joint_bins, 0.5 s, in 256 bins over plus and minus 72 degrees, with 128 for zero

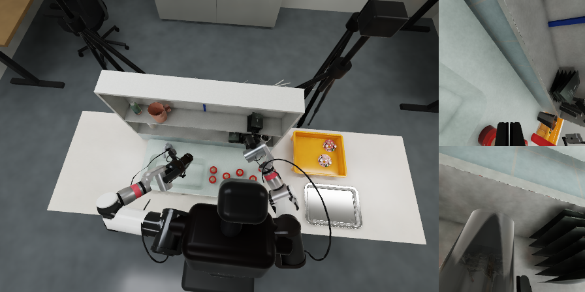R joints -56 -21 19 -94 -9 76 111, 533 -100 213, 65 9 -75, -26 96 -11, 7. L joints -12 85 -26 -124 23 19 -36, 367 239 199, 74 -28 -61, 46 -45 77, 0. Camera 66 49 1331, 32 2 -95, 8 -100 1

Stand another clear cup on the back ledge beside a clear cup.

150 131 141 93 144 144 139 0 128 128 128 128 128 128 128 0
